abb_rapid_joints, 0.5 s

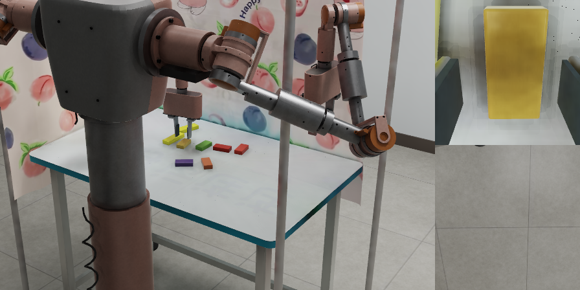R joints 142 -40 -95 -118 90 148 -39, 260 -488 325, -1 -1 -100, 100 -2 -1, 78. L joints -124 -93 141 -72 -24 96 -60, 518 168 44, 0 -1 -100, 18 -98 1, 41. Camera -1244 -1203 1015, 75 52 -41, 57 -82 0
T_ROB_R: MoveAbsJ [142.1,-39.6,-95.2,-118.1,90.3,147.7,-39.5], vmax, fine, tool0;
T_ROB_R: g_MoveTo 78.0;
T_ROB_L: MoveAbsJ [-123.6,-92.9,140.8,-72.1,-24.2,96.0,-59.7], vmax, fine, tool0;
T_ROB_L: g_MoveTo 40.8;

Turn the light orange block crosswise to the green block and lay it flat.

T_ROB_L: MoveAbsJ [-123.3,-92.2,144.1,-69.2,-25.3,91.4,-60.6], vmax, fine, tool0;
T_ROB_L: g_MoveTo 39.3;
